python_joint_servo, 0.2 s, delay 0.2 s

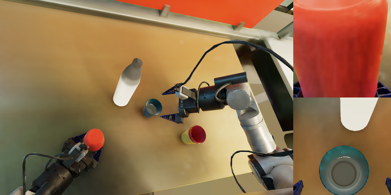R joints -24 -39 13 -106 -69 78 -135, 375 -108 128, 17 64 -75, 97 -26 0, 103. L joints 11 55 -42 -97 16 -22 82, 266 166 26, 66 -65 -36, -71 -71 -2, 74. Camera 158 198 716, 37 -35 -86, -13 -94 32
right.servo_j([-0.416, -0.672, 0.234, -1.857, -1.205, 1.367, -2.360])
right.gripper.move(0.103)
left.servo_j([0.194, 0.952, -0.733, -1.691, 0.282, -0.385, 1.428])
left.gripper.move(0.074)

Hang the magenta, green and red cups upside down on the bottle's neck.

left.servo_j([0.192, 0.952, -0.734, -1.693, 0.282, -0.382, 1.426])
left.gripper.move(0.032)
